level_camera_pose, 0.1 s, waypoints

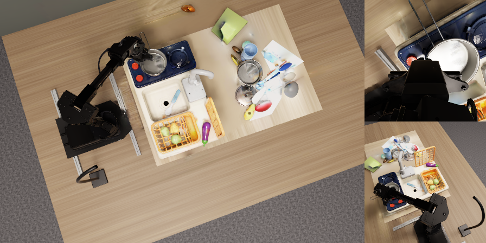R -136 1080 350, 8 100 -2, 99 -8 -15, 3. Camera 1243, 1 99 12, 100 -1 0
R466770338508600498599492485003

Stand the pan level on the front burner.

R466773338508600498599492485000
